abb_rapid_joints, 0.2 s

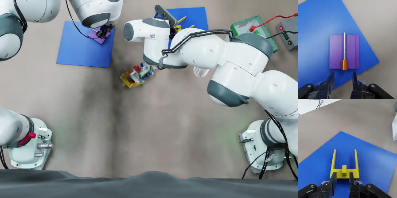R joints 75 50 -28 -90 -31 119 122, 526 -125 76, 48 -58 -65, -77 -63 -1, 27. L joints -30 25 -9 -117 29 137 -116, 490 208 77, 14 21 -97, 83 -56 0, 38. Camera -172 1 1146, 29 0 -96, 1 -100 1
T_ROB_R: MoveAbsJ [75.2,50.5,-27.9,-90.4,-30.6,118.6,122.4], vmax, fine, tool0;
T_ROB_R: g_MoveTo 26.7;
T_ROB_L: MoveAbsJ [-29.8,25.5,-9.2,-117.1,29.0,137.4,-115.8], vmax, fine, tool0;
T_ROB_L: g_MoveTo 37.6;

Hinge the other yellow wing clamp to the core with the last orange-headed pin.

T_ROB_R: MoveAbsJ [75.1,50.5,-28.0,-90.6,-30.5,118.8,122.4], vmax, fine, tool0;
T_ROB_R: g_MoveTo 27.1;
T_ROB_L: g_MoveTo 38.0;
